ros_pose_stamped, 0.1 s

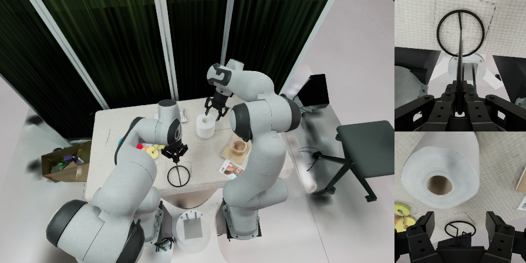R 480 -136 193, -40 37 -84, -56 -82 -9, 60. L 204 69 243, -31 -1 -95, 16 -99 -4, 5. Camera -199 -13 1188, 50 -3 -86, -6 -100 0
right_pose: {position: {x: 0.4797, y: -0.1364, z: 0.1934}, orientation: {x: -0.920, y: 0.271, z: 0.253, w: 0.125}}
right_gripper: {position: 0.0596}
left_pose: {position: {x: 0.2042, y: 0.0694, z: 0.2429}, orientation: {x: -0.985, y: -0.080, z: 0.155, w: 0.007}}
left_gripper: {position: 0.0047}

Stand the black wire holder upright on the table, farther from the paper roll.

right_pose: {position: {x: 0.4797, y: -0.1365, z: 0.1934}, orientation: {x: -0.920, y: 0.271, z: 0.253, w: 0.125}}
right_gripper: {position: 0.0600}
left_pose: {position: {x: 0.2023, y: 0.0603, z: 0.2344}, orientation: {x: -0.985, y: -0.078, z: 0.156, w: -0.011}}
left_gripper: {position: 0.0003}
